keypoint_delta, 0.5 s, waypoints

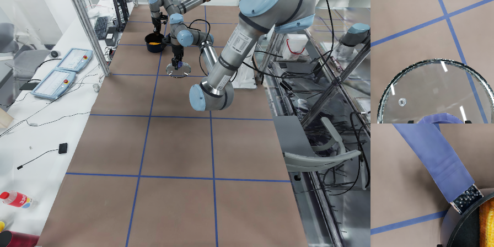R -237 933 1593, 1 100 0, -27 0 -96, 4. L -48 830 1057, 0 100 0, 38 0 93, 63. Camera 1000, 0 82 57, 100 0 0

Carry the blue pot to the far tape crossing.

R500507499500500495502500504 L500500500484500462515500538
